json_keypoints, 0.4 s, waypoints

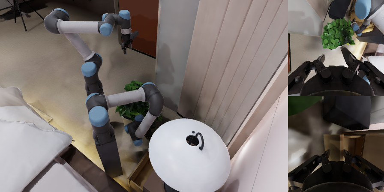R 404 -206 159, 33 -45 -83, 48 -68 56, 50. L 328 252 862, 1 -2 -100, -66 -75 1, 85. Camera 45 -1008 1660, 22 66 -72, 95 -32 0
{"right": {"points": [365.2, -151.3, 258.1, 387.6, -182.1, 139.1, 420.9, -229.5, 178.1]}, "left": {"points": [326.8, 253.4, 982.0, 293.0, 212.4, 862.3, 362.7, 290.8, 861.7]}}

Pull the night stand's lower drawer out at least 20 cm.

{"right": {"points": [332.6, -109.2, 259.4, 354.9, -140.3, 140.5, 388.2, -187.4, 179.4]}, "left": {"points": [326.8, 253.4, 981.9, 293.0, 212.4, 862.2, 362.7, 290.8, 861.6]}}
